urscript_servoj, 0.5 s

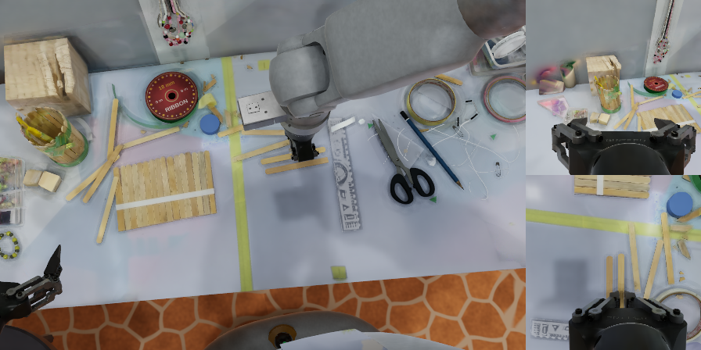R joints 36 84 -117 93 81 -34 -15, 407 -68 13, 0 0 -100, 100 1 0, 8. L joints 129 -71 -75 -137 -29 31 30, 304 340 182, 79 -21 -57, -26 -97 0, 102. Camera 95 52 1004, 28 -6 -96, -20 -98 0
servoj([0.6208, 1.4672, -2.0342, 1.6205, 1.4152, -0.5885, -0.2564]) # right
rq_move(234) # right
servoj([2.2511, -1.2474, -1.3074, -2.3929, -0.5075, 0.5479, 0.5256]) # left
rq_move(0) # left

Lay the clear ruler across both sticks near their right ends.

servoj([0.6237, 1.4644, -2.0346, 1.6261, 1.4209, -0.5888, -0.2511]) # right
rq_move(197) # right
